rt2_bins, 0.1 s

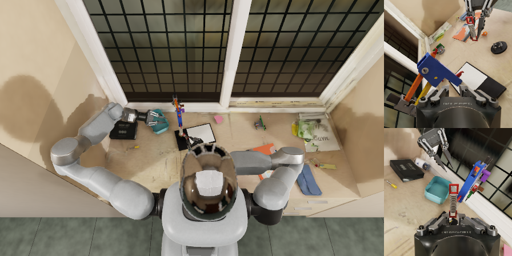R 418 72 222, 73 45 -52, 66 -67 34, 16. L 528 204 240, 15 -85 -50, -76 23 -61, 22. Camera -151 26 1309, 50 2 -86, 0 -100 -2

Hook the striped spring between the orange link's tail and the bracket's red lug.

0 130 129 130 134 133 115 255 128 128 128 128 128 128 199
